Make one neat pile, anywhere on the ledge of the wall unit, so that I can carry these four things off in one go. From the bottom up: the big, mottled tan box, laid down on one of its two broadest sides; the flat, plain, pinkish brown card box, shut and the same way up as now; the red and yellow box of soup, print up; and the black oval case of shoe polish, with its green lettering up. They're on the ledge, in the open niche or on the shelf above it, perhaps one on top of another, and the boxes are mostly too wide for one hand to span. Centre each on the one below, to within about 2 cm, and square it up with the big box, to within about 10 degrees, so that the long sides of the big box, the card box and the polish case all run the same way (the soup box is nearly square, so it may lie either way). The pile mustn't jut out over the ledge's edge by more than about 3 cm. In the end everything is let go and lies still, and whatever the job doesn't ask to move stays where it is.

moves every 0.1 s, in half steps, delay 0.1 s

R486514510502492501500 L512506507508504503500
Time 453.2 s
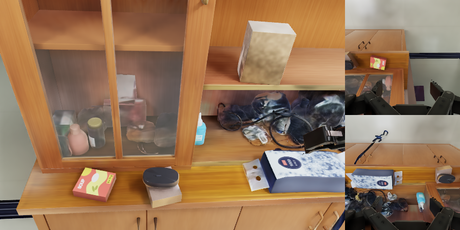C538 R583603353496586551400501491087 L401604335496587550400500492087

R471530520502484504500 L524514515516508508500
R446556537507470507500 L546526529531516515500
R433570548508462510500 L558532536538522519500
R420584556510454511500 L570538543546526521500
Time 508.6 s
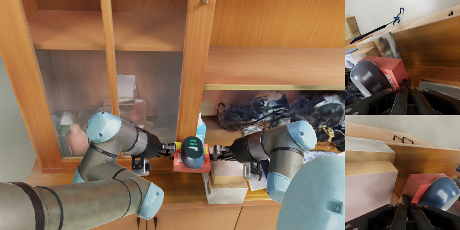C538 R540670409442571540418450471000 L511669408557571542418550527000

R585488515502494501500 L592492510501494498500
R585492515502494501500 L594496509
R586498513502492501500 L592500508500494500500
R578502511500494500500 L585504508
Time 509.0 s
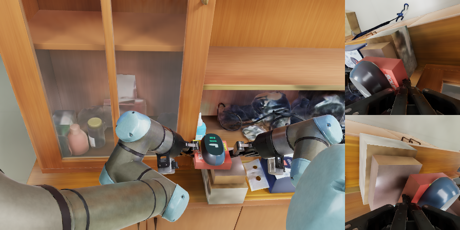C538 R556668412441571538420450467000 L527668410556571544417550525000

R570506508 L577508505500494500500
R543514506500498500500 L552516504
R524524503 L532524501
R504522500 L512524500
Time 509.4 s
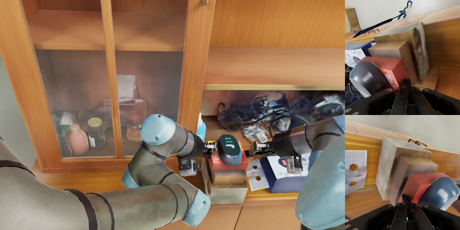C538 R568670413440571537420451466000 L538670411554571546416550522000

R501520498 L507518500
R497510498 L504510500
R497506498 L504506500
R500500500 L500502500
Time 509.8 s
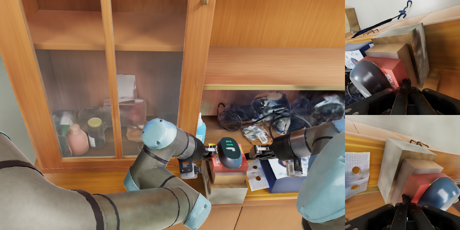C538 R569673413440571537420451465000 L539672411554571546416550522000

R503500499 L496502500
R507500500 L494502499
R510500499 L490500501
R512500500 L487500502
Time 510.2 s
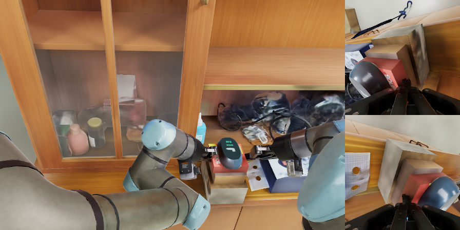C538 R569673413440571537421450465000 L539673411554571545416550522000

R512500500 L486500503
R508500503 L490500501
R504500500 L493498503
L496498502
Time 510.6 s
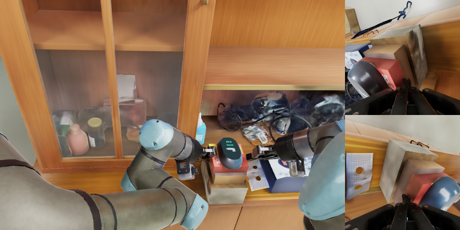C538 R571673413440571537421450465000 L537673410554571545416550522000

L498500503
L498500503
L498500503
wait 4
R508484491 L492486490
R515468483 L487470480
R523440460500498500514 L484440454500500500514
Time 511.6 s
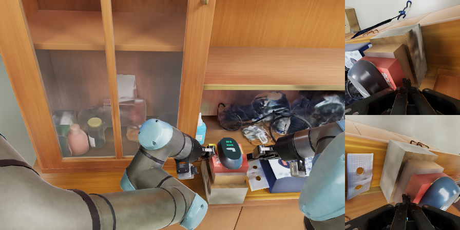C538 R572672412440571537421450465000 L536671410554571546416550522000

R522426443500498500511 L490424437500500500511
R527422418500500500540 L492422410500500500540
R529434405500500500532 L490432399500500500531
R532442400500500500540 L489440392500500500540
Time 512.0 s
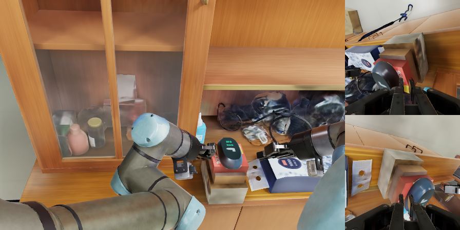C538 R576659401439571536421450465017 L534659398554571546416550522019

R530444403500500500540 L489442397500500500540
R523456425500500500540 L492454418500500500540
R519466443500500500539 L492464436498500499539
R510484473500500500527 L497482467498500499527
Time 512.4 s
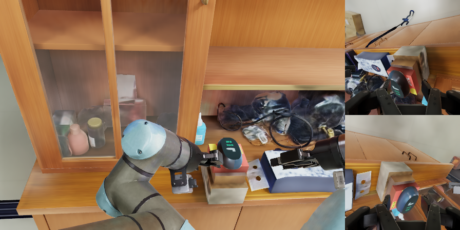C538 R581650385439571536421450465066 L532649381554570546416550522066

R505492489500500500515 L498492485500500500515
hold
hold
hold
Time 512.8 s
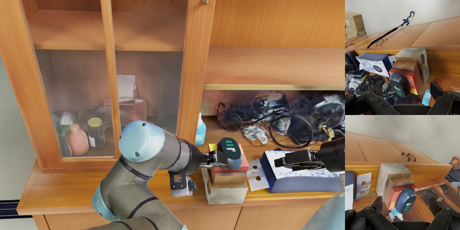C538 R582648382439571536421450465087 L532648379554570546416550522087

hold
hold
hold
hold
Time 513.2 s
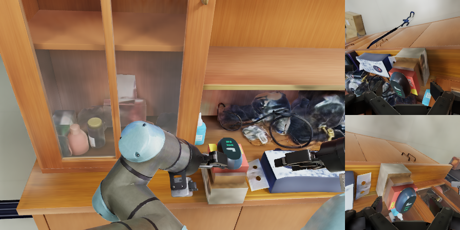C538 R582648382439571536421450465087 L532648378554570546416550522087

hold
hold
hold
hold
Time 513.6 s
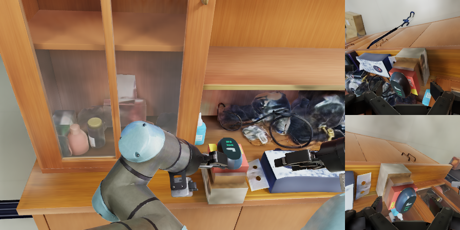C538 R582648382439571536421450465087 L532648378554570546416550522087

hold
hold
hold
hold
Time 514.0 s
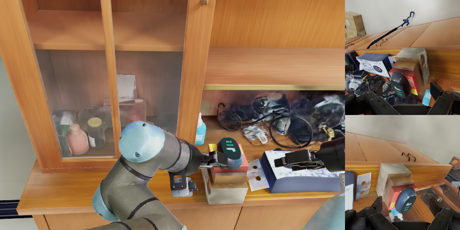C538 R582648382439571536421450465087 L532648378554570546416550522087

done
